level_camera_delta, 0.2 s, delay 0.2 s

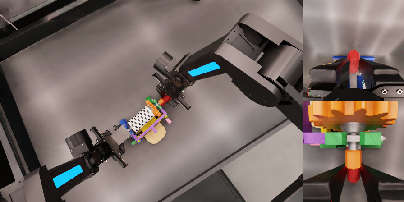R 48 731 150, -22 96 -18, -67 -1 74, 23. L -119 732 1, 37 86 36, -67 -2 74, 23. Camera 767, -1 98 19, 100 1 0

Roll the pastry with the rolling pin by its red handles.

R529502471500501498477 L529503471498500500477
